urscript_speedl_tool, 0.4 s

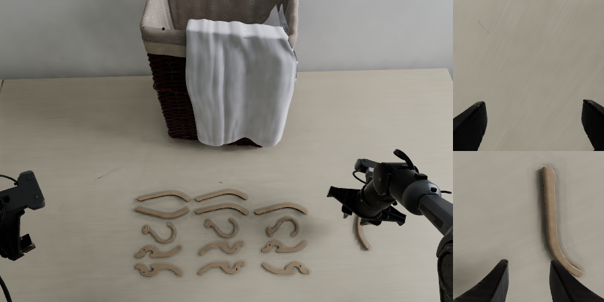R 309 791 259, 1 100 -2, 91 -2 -42, 33. L -424 732 207, -2 100 2, 54 2 -84, 80. Camera 855, 1 88 48, 100 -1 0

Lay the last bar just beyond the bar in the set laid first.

speedl(in_tool([0.001, 0.028, -0.001, 0.01, 0.00, -0.22]), a=5) # right
rq_move(167) # right
speedl(in_tool([0.000, 0.000, 0.000, 0.00, 0.00, 0.00]), a=5) # left
rq_move(50) # left
